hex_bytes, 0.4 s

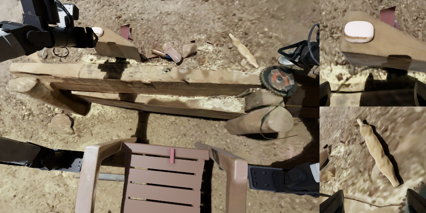R 513 442 393, -37 59 72, 84 54 -1, 64. L -323 383 451, 6 66 75, 100 0 -8, 87. Camera 564, -3 94 35, 100 4 0

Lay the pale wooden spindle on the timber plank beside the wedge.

8F97629D86FF6D54B154F8008008008008008001B3
